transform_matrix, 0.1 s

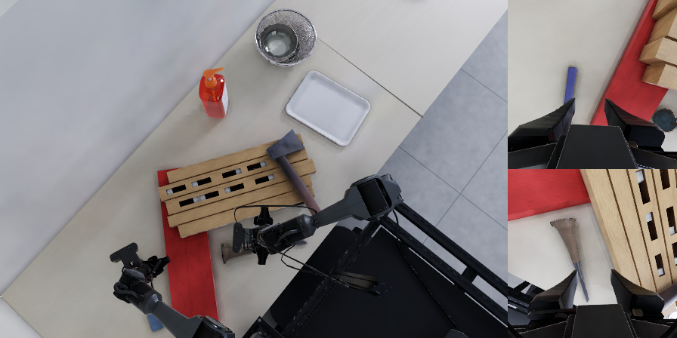R 215 49 125, 18 4 -98, 58 -81 8, 59. L 406 345 94, 13 -9 -99, -34 -94 4, 51. Camera 201 88 1340, 13 -15 -98, -76 -65 0
right matrix: 0.792 0.583 0.184 0.215 0.586 -0.809 0.039 0.049 0.172 0.077 -0.982 0.125; gripper: 0.059
left matrix: 0.930 -0.344 0.127 0.406 -0.335 -0.938 -0.088 0.345 0.149 0.040 -0.988 0.094; gripper: 0.051

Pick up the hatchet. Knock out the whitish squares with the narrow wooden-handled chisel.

right matrix: 0.814 0.547 0.195 0.220 0.554 -0.832 0.023 0.037 0.175 0.089 -0.981 0.128
left matrix: 0.943 -0.312 0.112 0.399 -0.305 -0.949 -0.077 0.338 0.130 0.039 -0.991 0.097
